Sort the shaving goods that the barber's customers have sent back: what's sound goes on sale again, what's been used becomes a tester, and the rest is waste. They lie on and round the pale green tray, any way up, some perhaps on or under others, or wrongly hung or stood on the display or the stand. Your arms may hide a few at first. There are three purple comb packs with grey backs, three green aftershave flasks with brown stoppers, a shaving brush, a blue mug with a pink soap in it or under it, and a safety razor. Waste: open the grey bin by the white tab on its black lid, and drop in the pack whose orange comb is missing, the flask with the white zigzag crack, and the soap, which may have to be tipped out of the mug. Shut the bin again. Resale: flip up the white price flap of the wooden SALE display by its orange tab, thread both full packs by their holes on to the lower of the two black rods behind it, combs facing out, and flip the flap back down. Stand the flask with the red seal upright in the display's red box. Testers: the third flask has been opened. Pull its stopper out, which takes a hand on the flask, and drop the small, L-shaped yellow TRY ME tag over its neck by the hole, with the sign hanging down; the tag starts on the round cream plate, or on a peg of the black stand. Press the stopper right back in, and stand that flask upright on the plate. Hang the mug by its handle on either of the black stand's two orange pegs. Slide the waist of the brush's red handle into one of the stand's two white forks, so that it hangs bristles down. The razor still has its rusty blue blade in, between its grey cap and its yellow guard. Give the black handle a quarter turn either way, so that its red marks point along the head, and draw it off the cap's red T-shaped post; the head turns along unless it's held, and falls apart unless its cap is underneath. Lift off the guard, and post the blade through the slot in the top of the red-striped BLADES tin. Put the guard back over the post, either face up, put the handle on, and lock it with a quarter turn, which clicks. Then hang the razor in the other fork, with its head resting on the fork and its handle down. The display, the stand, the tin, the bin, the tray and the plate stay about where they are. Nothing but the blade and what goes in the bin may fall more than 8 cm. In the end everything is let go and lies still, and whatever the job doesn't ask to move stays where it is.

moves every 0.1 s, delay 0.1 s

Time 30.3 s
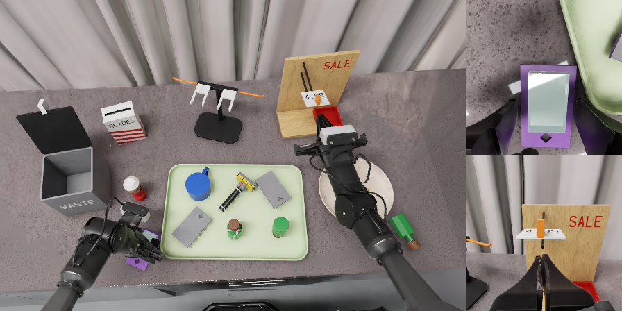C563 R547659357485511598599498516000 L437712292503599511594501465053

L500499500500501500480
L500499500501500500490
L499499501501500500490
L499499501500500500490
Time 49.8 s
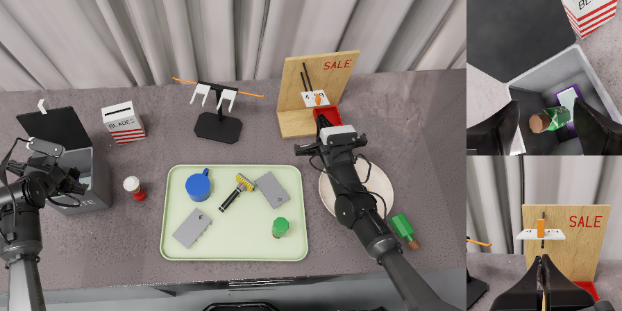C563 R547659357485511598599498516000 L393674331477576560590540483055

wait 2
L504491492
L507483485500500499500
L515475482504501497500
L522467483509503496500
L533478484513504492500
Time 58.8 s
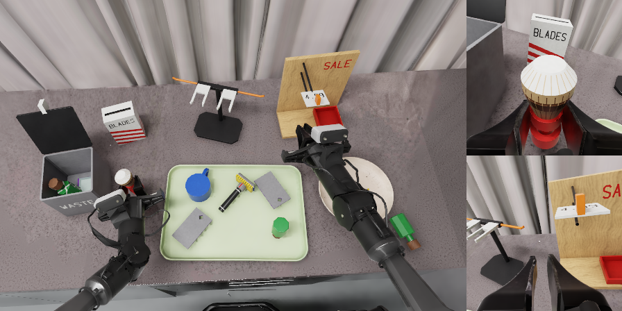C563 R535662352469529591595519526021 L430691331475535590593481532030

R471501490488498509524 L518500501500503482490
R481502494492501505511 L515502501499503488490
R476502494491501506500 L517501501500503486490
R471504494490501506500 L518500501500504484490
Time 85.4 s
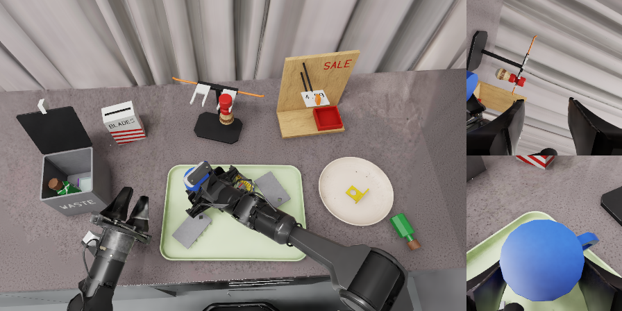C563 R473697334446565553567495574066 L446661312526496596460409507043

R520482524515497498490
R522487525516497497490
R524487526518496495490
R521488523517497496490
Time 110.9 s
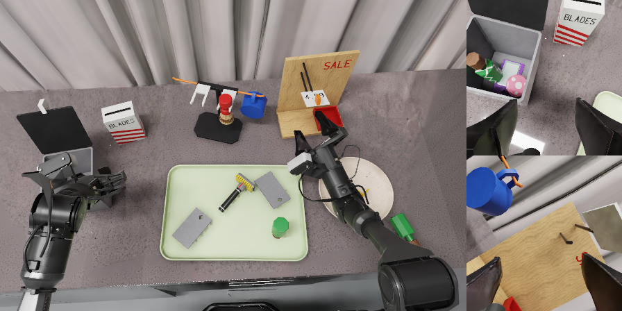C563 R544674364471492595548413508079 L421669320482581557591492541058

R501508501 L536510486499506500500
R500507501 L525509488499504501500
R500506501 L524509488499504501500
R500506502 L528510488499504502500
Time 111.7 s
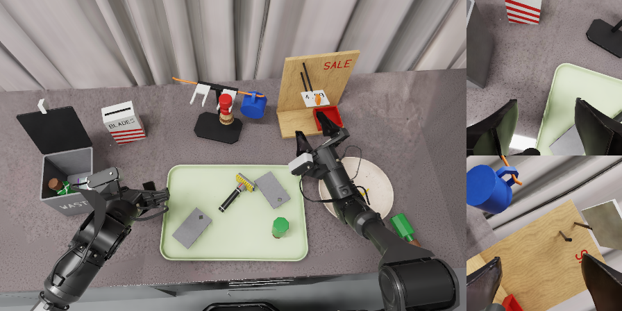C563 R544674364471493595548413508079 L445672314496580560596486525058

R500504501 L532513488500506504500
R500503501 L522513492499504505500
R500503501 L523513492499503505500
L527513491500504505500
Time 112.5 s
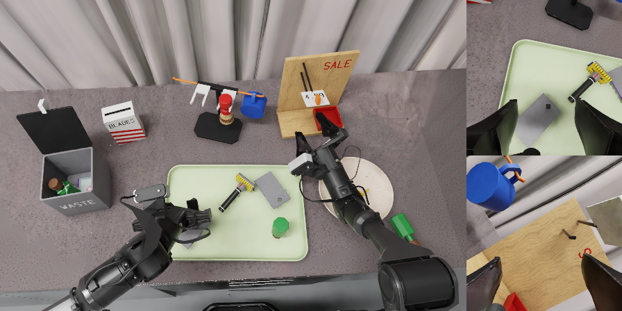C563 R544676364471494596548413509079 L467677308506579561598484511058

L533508490503505505500
L524505494503503505500
L524505494504503505500
L526505493504503505500
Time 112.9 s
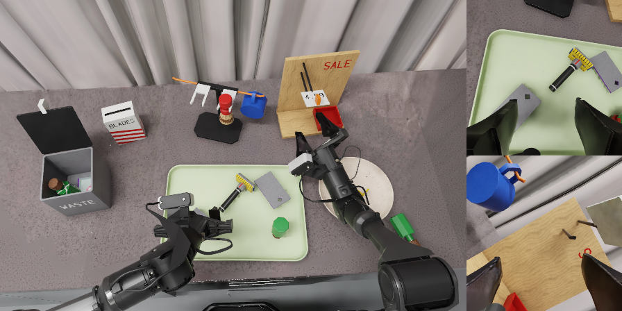C563 R544676364471494596548413509079 L480679304510579560599484504058

L532506491504504505500
L522505494504502504500
L522505495505502504500
L526504494505503504500
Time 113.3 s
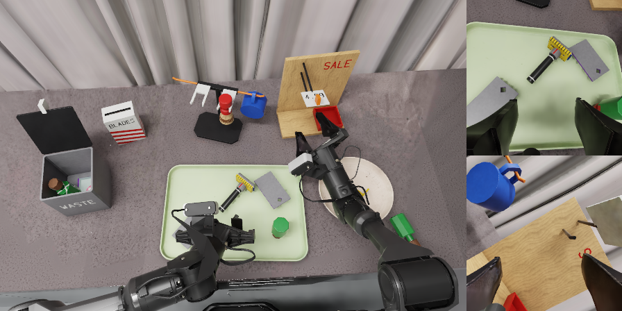C563 R544676364471494596548413509079 L491681300513579560599485498058

L532505492506504505500
L522503495505503505500
L522504496505502504500
L525504496506502504500
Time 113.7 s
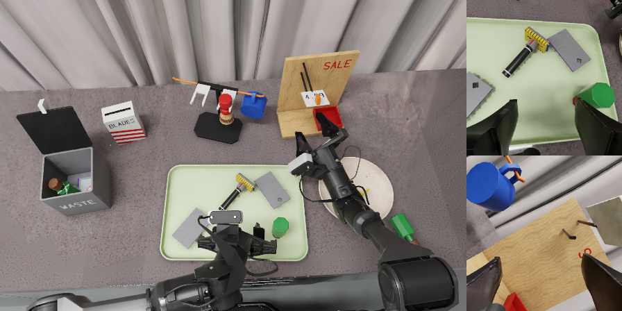C563 R544676364471494596548413509079 L502684297515579560599486492058

L524503497506502504500
L523504498506502504500
L520503500506501504500
L516502501506500504500
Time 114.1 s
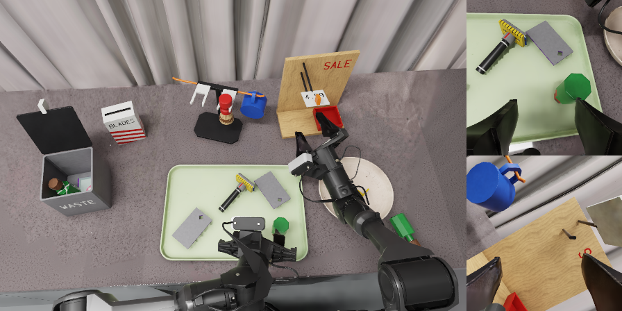C563 R544676364471494596548413509079 L514688295517578560599488487058

L512501502506500504500
L508499503506499504500
L504497504506499503500
L501495505506499503500
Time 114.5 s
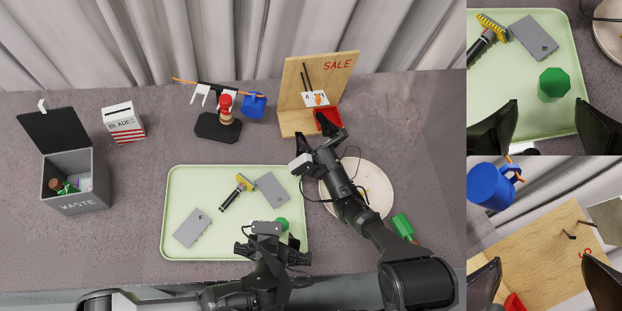C563 R544676364471494596548413509079 L520691294517578560598490485058

L499494505506498503500
L499494505506498502500
L498494505506498502500
L497493505505498503500
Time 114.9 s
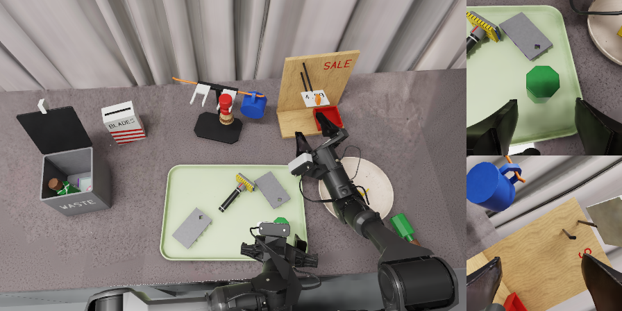C563 R544676364471494596548413509079 L524693294517578560598491485058

L496491505505499503500
L494490505505499502500
L490490505505498503500
L490489505505498503500
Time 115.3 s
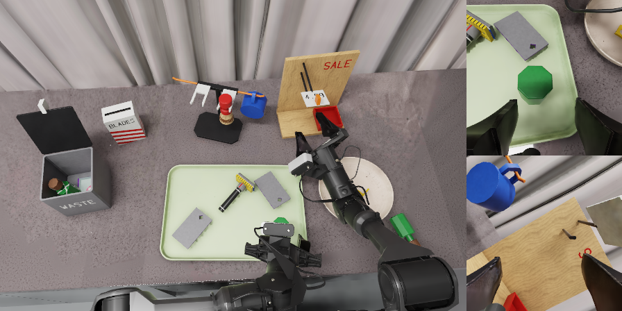C563 R544676364471494596548413509079 L525694294517578560598490485058

L489489505505498503500
L488489505505498503500
L489490504505498502500
L491492503503498502500
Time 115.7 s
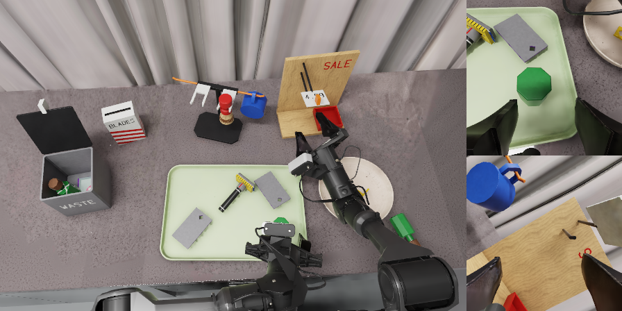C563 R544676364471494596548413509079 L525693295516577562598492484058

L493494502
L495497501
L498498501
hold
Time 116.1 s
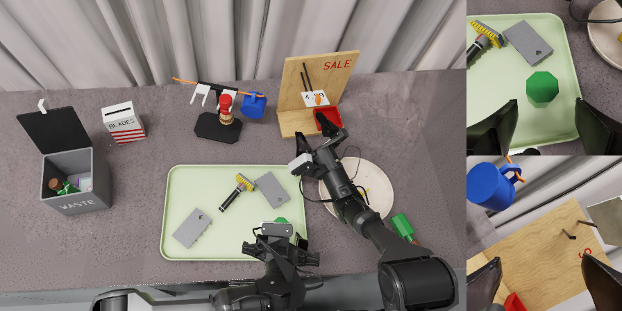C563 R544676364471494596548413509079 L523691295514576564599493486058

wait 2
L500509507501499502500
L500515512501497503500
L501516512500497503500
L502519512500497503500
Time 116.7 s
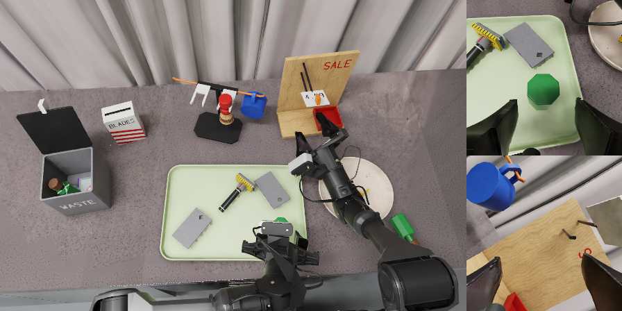C563 R544676364471494596548413509079 L523692297512575565599495486058

L503518511500497503500
L504516511500497502500
L504514510
L503510507
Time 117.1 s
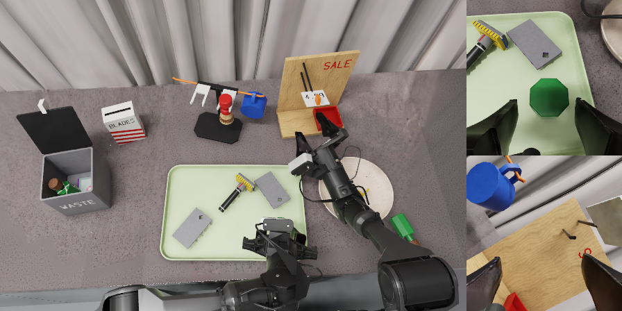C563 R544676364471494596548413509079 L523697300508576565599499489058

L503508507
L503509507
L503511508500499500500
L502513508
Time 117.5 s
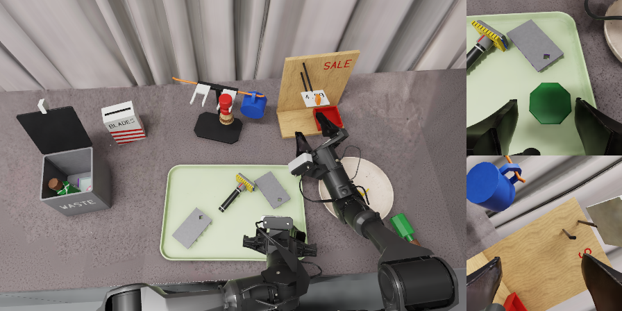C563 R544676364471494596548413509079 L523698301508576565599499490058

L502512506
L502509504
L502507503
L502507502
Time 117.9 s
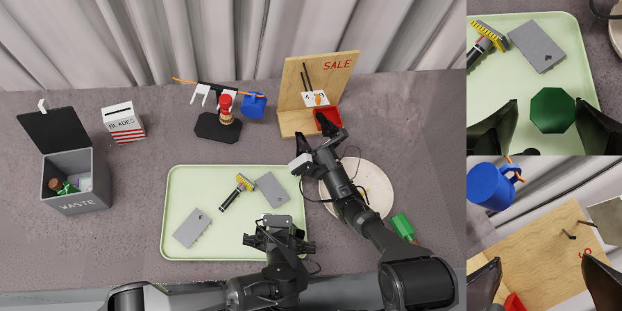C563 R544676364471494596548413509079 L522699303507575565600500490058

L502507502
L502505501
L501503501499499500467
L500501501499500500467
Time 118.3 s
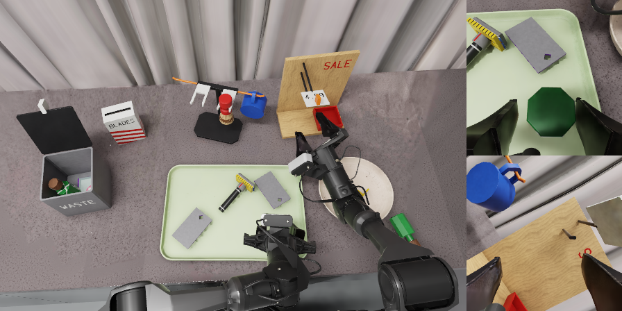C563 R544676364471494596548413509079 L523701303507576565600499491051

L500500500500500500480
L501499499500500500490
L501499499500500500490
L500499500500500500490
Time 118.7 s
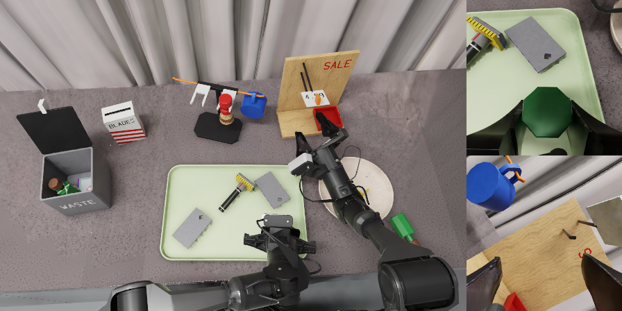C563 R544676364471494596548413509079 L523701303506576565600500491035

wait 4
R498501500495499507500
R497503499490498513500
R496501499487497518500
R495496499486497520500
R494490498487497521500
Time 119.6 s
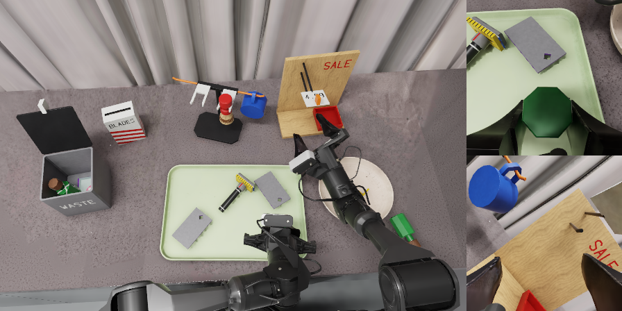C563 R544678364470501595559422519079 L523701303506576565600500491035

R494488498487498521500
R493489498487499521468
R492489497487499521468
R492490497487500521482 L502489500500501498490
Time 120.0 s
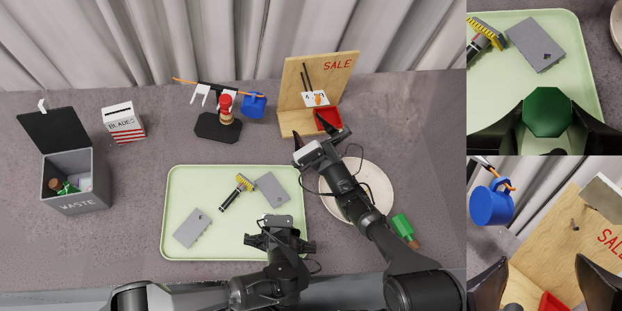C563 R543676364469508595575440530058 L523701303507576565600500491035

R491490496487500522500 L504477500500502497490
R490491496487500522500 L506469500500503490490
R490492495487501522500 L504465501500503485490
R491493494487501521500 L502472503498502479490
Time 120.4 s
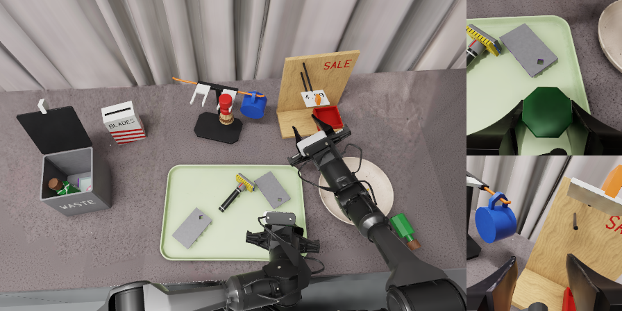C563 R540674363467514593586465536048 L525696303512575565599495488035

R492494493488502521500 L502482505497500475490
R493495490488503522500 L504491506495499474490
R493497488488503521500 L506495506493498474490
R496497485487504522500 L510493508492498474490
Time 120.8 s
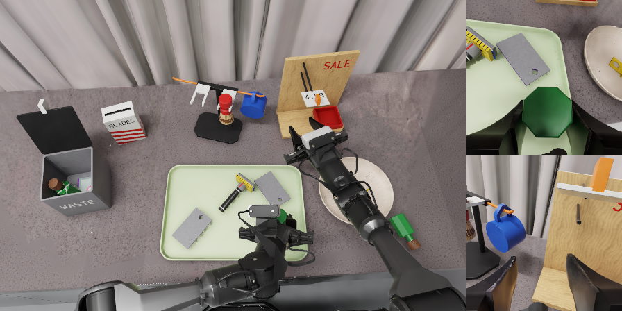C563 R538673361466519592593490536048 L524691306528572563596472490035

R498499482487505522500 L512491509491498473490
R498499479486506521500 L516488510490498473490
R498499478486506521500 L518485511489497473490
R497497479486506521500 L519482514489497473490
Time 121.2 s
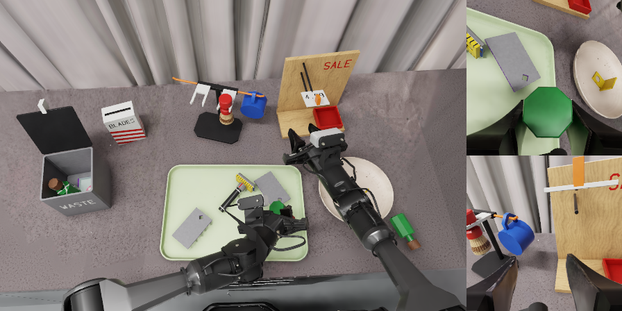C563 R537671356466523591594517530048 L526691310542569560586450498035

R495495480486506521500 L519480516489497472490
R493493483486505521500 L518480519489496471490
R492490487487505521500 L518480521489496470490
R491487492488505522500 L516480522490496469490
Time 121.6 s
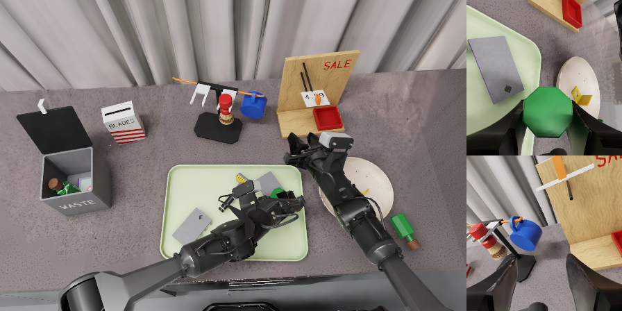C563 R536669350467528590588543519048 L528688318553563557572431510035

R490486495489505522500 L515479523491496469490
R490488498489505521500 L513478524493495468490
R490489499489505521500 L511476525494495468490
R490489498489505520500 L508474525496494467490
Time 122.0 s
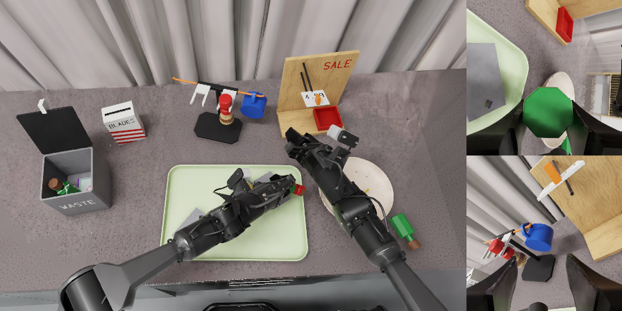C563 R533664349466530589575566506048 L529686327563554557552417521035

R490490498489505520500 L506473525497493465490
R490488497491505518500 L504471526498492465490
R491486496493504516500 L502470527500490465490
R494491497495502508500 L499467529502489466490
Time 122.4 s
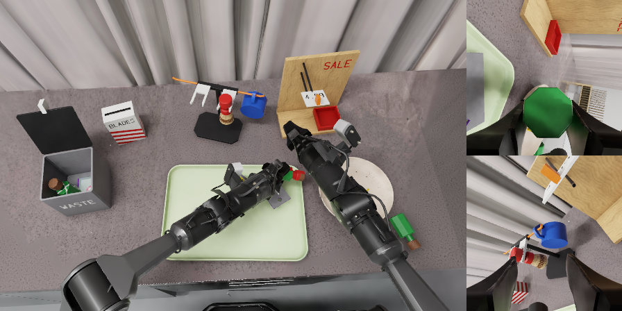C563 R530659348464531588556583494048 L528686335569540560528408529035

R497496498497501502500 L496465530503487466490
R498500498 L494462530505486466490
R499502499 L491460531506485466490
R499502499500499496500 L487456531507484466490
